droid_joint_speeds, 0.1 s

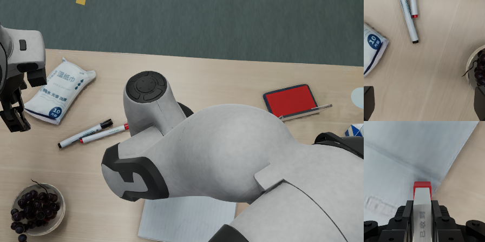R joints 46 17 -5 -135 3 152 147, 387 86 64, 0 0 -100, -45 89 0, 14. L joints 8 -24 4 -149 2 125 36, 387 338 258, 0 0 -100, -94 -34 0, 85. Camera 21 -21 1037, 43 6 -90, 13 -99 0

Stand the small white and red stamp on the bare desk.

[-0.01, -0.08, 0.00, -0.03, 0.01, -0.07, -0.02, 1.00, 0.00, 0.00, 0.00, 0.00, 0.00, 0.00, 0.00, 0.00]
